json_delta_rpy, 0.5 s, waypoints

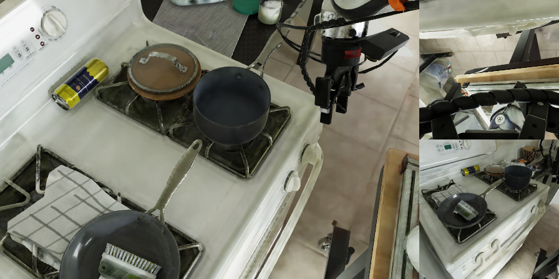R 320 -117 103, -21 46 -86, -38 -85 -36, 68. Camera 380 452 785, 20 -51 -84, -93 -36 0

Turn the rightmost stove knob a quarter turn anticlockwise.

{"arm": {"position": {"x": -29.6, "y": 6.8, "z": -89.8}, "rotation": {"roll": 19.2, "pitch": -7.2, "yaw": -1.5}, "grip": 0.75}}
